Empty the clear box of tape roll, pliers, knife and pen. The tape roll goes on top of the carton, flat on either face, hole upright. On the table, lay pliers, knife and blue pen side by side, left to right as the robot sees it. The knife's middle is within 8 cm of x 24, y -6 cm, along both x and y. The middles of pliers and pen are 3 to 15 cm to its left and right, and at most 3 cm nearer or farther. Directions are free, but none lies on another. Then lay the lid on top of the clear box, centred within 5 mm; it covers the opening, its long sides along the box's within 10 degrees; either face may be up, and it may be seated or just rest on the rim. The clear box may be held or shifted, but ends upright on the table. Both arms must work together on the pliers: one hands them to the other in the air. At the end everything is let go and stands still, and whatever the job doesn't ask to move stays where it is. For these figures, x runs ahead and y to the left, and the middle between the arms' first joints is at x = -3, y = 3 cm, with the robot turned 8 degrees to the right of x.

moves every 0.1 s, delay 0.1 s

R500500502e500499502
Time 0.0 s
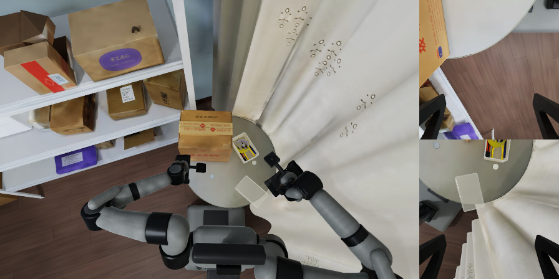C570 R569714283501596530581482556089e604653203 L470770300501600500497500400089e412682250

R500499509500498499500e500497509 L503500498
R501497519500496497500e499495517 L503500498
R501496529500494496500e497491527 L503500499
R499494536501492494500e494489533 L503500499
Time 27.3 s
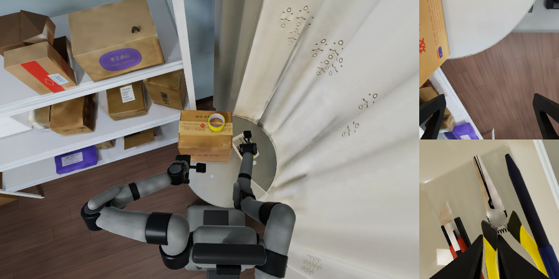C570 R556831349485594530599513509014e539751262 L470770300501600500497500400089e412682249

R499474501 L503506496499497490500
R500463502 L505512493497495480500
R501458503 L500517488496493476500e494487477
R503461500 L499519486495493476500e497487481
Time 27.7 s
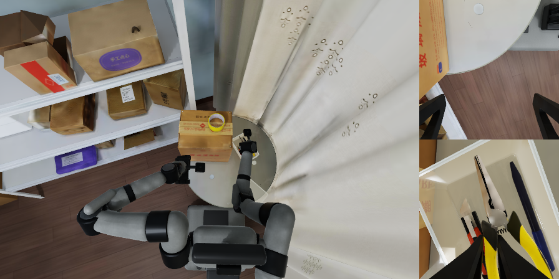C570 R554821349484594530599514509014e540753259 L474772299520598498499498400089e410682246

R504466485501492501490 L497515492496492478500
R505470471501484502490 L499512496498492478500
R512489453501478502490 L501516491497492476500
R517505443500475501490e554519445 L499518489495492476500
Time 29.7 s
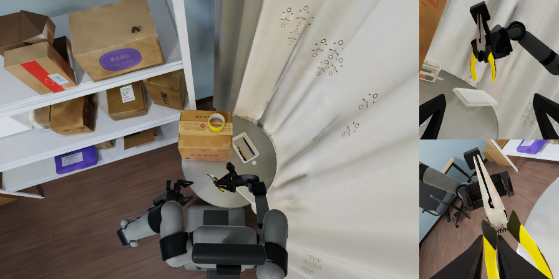C570 R506787287404525493513569571014e565764206 L480798282593467518503457410089e421739233

R465480496493504516490 L519495502499498494500
R487491498498501507490 L508496503
hold
hold
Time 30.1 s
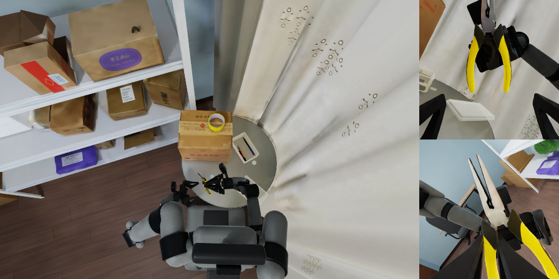C570 R494781286400507497503576564014e557765204 L486797282589460521501455411089e424743231

hold
hold
L511497503500501501500
L521493506500502501500
L525487507
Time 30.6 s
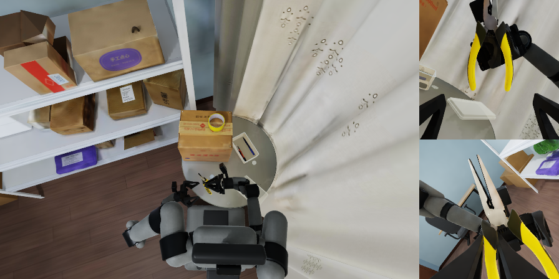C570 R494781286400507497503576565014e557765204 L488798282590461521501454411089e424743232

L521487509
L519489506
L518491504
L516492504
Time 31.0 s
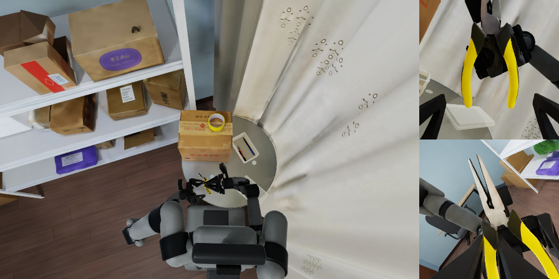C570 R494781286400507497503576565014e557765204 L496794284590462520501454411089e424742233

L513492505
L509493503
L507495502
L505496502501501499460
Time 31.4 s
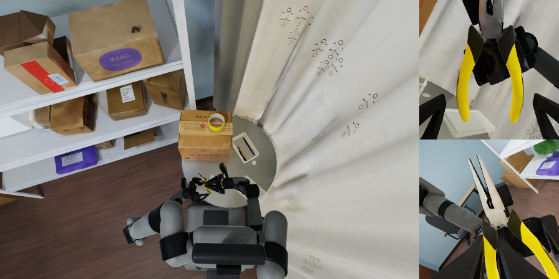C570 R494781286400507497503576565014e557765204 L500792285590462520500454411089e425742234

L504497501501501499460
L503497501501501499460
L501499502500499500460
L501499502500499500460
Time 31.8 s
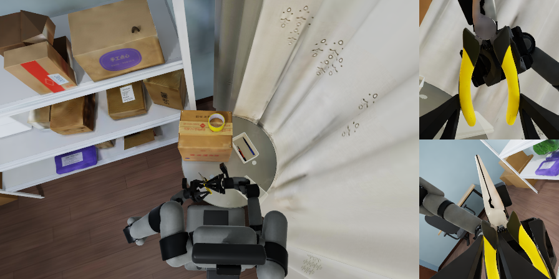C570 R495781286400507497503576565014e557765204 L501792285590461519499455411058e425742234

L501499502500500500460
L500499502
L500499502
L500499502
L500499502
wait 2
R499499500500500500519
R500500500500500500519
R500500500500500499517
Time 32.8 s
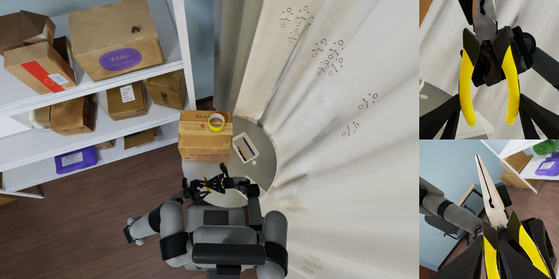C570 R495781287400507497503576565022e557765204 L501792285590461519499455411058e425742234

L500500498
L500500498
hold
hold
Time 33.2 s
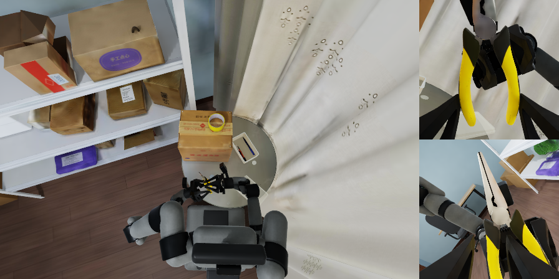C570 R494781286400506497503576565031e557765204 L501792285590461519500455411058e425742235

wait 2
R517497503
R534493505
R546505516507503494500
R543516522514505490500e527495501
R538527526519507487507e525495498
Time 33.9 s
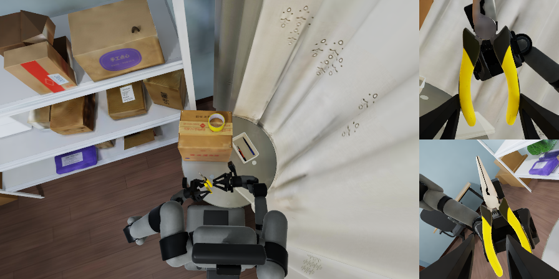C570 R507781290401511500508572569031e562765204 L501792285590461519499455411058e425742235

R537537528521509483507
R534539529521510483508 L498506501503504510490
R535538529521511483505 L496512502506509521490
R537538533518512482508e504499501 L492516506509511527490
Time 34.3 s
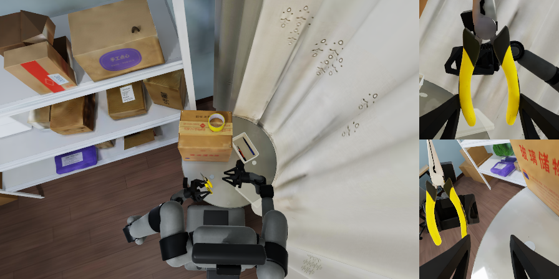C570 R521793301407531517530544585040e568763204 L502793284593467514498457410058e424740236

R539535538515512480506e505500508 L489516509509510527490
R540528544507513477512 L490515508509510526490
R540517552501515477509 L490517504508511526490
R532503552491515480512 L492514505509511525490
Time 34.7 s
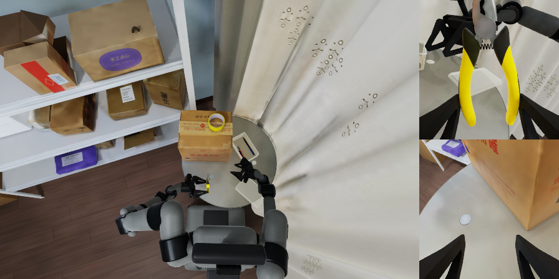C570 R537807315425554538555519582053e569763208 L499800286600502496497467406058e419731244

R522495548484514484508 L493512508511511525490
R518487546481513486510 L493512507512512525490
R518485545480513487506 L493512507511512524490
R516484543479512488510 L493512506512511523490
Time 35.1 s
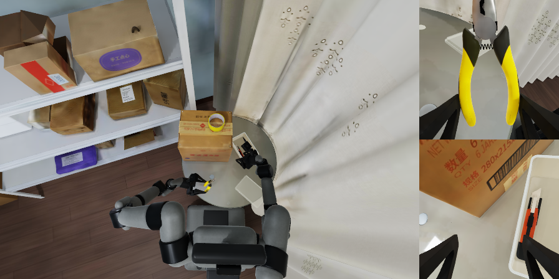C570 R547807331447578534574523563065e573761230 L496807286591537482490478403058e417721250

R515485543479512488508 L493512506512512523490
R509503531487508492505 L493512505512513523490
R502520519495504497500 L494511507513513523490
R499524502 L497510507514513521490
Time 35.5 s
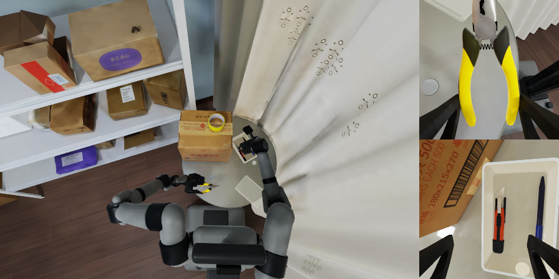C570 R552805345462590520585526547074e574751254 L492813286569568475478487403058e417714254

R501514497 L501509506514514520490
R503499503 L499511505514514520490
R504498504 L499511505514515520490
R503499503 L500510505515516519490
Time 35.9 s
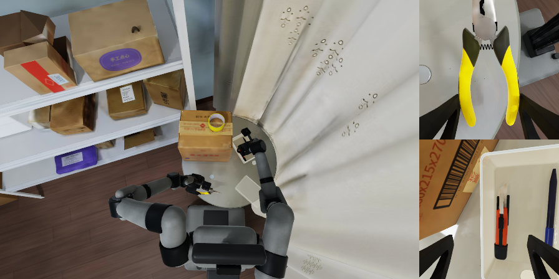C570 R551811343461591517585528545074e572752255 L489819286540589478461494408058e420711259

R503499503 L501510505515516519490
R502499502 L502510503514517518490
R501499502 L502510503514517518490
L504512504509511510490
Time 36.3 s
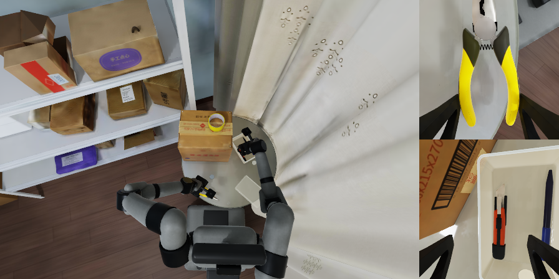C570 R552811344462591518585527545074e572751255 L487825285509599490442498418058e425712264

L504515505504504502490
L499516506
L499515505
L502511503
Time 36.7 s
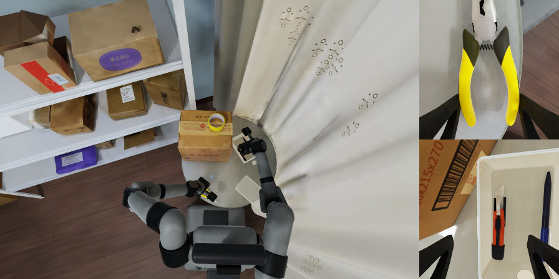C570 R552810344462590518585527545074e572751255 L487830285503600495438497422058e429716266

L505507504
L504504505
L501503503
L500503502501500500517
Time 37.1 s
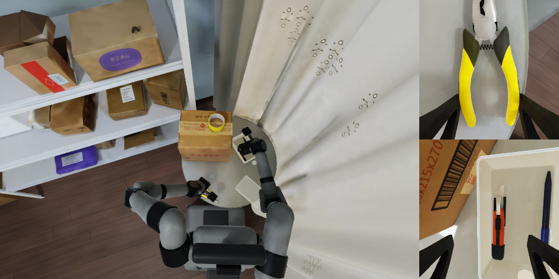C570 R552810344462591518585527545074e572751255 L488832286503600495437498422058e430718266

L499503502501500500517
L499503502501500500516
L499502502
L500501503
